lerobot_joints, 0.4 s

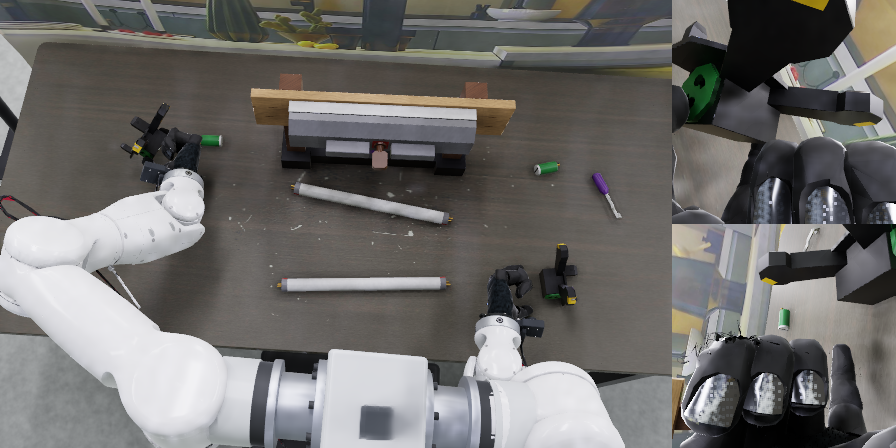R joints -132 -101 100 -113 166 0 -6, 295 -339 46, 24 -76 -60, -96 -28 -4, 62, tips -24 -116 208, -14 -193 202, 2 -128 109, 15 -127 98, 24 -125 89. L joints 15 -33 38 -87 102 15 -42, 523 456 112, 29 89 -35, 94 -33 -6, 51, tips -28 124 197, -18 188 193, -18 123 105, -6 123 92, 0 126 80. Camera -41 48 1253, 34 1 -94, 7 -100 1
{"right_j1.pos": -132.3, "right_j2.pos": -100.6, "right_j3.pos": 100.0, "right_j4.pos": -113.3, "right_j5.pos": 166.3, "right_j6.pos": 0.4, "right_j7.pos": -6.4, "right_grip.pos": 68, "right_thumb_x.pos": -24.0, "right_thumb_y.pos": -116.0, "right_thumb_z.pos": 208.0, "right_index_x.pos": -14.5, "right_index_y.pos": -193.0, "right_index_z.pos": 202.4, "right_middle_x.pos": 2.3, "right_middle_y.pos": -128.3, "right_middle_z.pos": 109.4, "right_ring_x.pos": 15.1, "right_ring_y.pos": -127.2, "right_ring_z.pos": 97.9, "right_little_x.pos": 24.3, "right_little_y.pos": -125.1, "right_little_z.pos": 89.4, "left_j1.pos": 14.9, "left_j2.pos": -33.1, "left_j3.pos": 38.1, "left_j4.pos": -87.1, "left_j5.pos": 102.4, "left_j6.pos": 14.8, "left_j7.pos": -42.0, "left_grip.pos": 57, "left_thumb_x.pos": -28.0, "left_thumb_y.pos": 124.5, "left_thumb_z.pos": 197.4, "left_index_x.pos": -18.4, "left_index_y.pos": 188.1, "left_index_z.pos": 193.0, "left_middle_x.pos": -18.2, "left_middle_y.pos": 122.7, "left_middle_z.pos": 104.9, "left_ring_x.pos": -6.1, "left_ring_y.pos": 123.0, "left_ring_z.pos": 92.4, "left_little_x.pos": -0.3, "left_little_y.pos": 126.0, "left_little_z.pos": 80.1}

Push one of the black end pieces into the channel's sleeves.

{"right_j1.pos": -132.3, "right_j2.pos": -100.6, "right_j3.pos": 100.0, "right_j4.pos": -113.3, "right_j5.pos": 166.3, "right_j6.pos": 0.4, "right_j7.pos": -6.4, "right_grip.pos": 70, "right_thumb_x.pos": -23.8, "right_thumb_y.pos": -116.0, "right_thumb_z.pos": 208.1, "right_index_x.pos": -14.2, "right_index_y.pos": -192.7, "right_index_z.pos": 202.4, "right_middle_x.pos": 2.3, "right_middle_y.pos": -128.3, "right_middle_z.pos": 109.4, "right_ring_x.pos": 15.1, "right_ring_y.pos": -127.2, "right_ring_z.pos": 97.9, "right_little_x.pos": 24.3, "right_little_y.pos": -125.1, "right_little_z.pos": 89.4, "left_j1.pos": 11.5, "left_j2.pos": -28.5, "left_j3.pos": 44.0, "left_j4.pos": -98.2, "left_j5.pos": 114.8, "left_j6.pos": 10.2, "left_j7.pos": -48.9, "left_grip.pos": 8, "left_thumb_x.pos": -28.0, "left_thumb_y.pos": 124.5, "left_thumb_z.pos": 197.4, "left_index_x.pos": -18.4, "left_index_y.pos": 188.2, "left_index_z.pos": 193.0, "left_middle_x.pos": -18.2, "left_middle_y.pos": 122.7, "left_middle_z.pos": 104.8, "left_ring_x.pos": -6.0, "left_ring_y.pos": 123.0, "left_ring_z.pos": 92.6, "left_little_x.pos": -0.3, "left_little_y.pos": 126.0, "left_little_z.pos": 80.1}
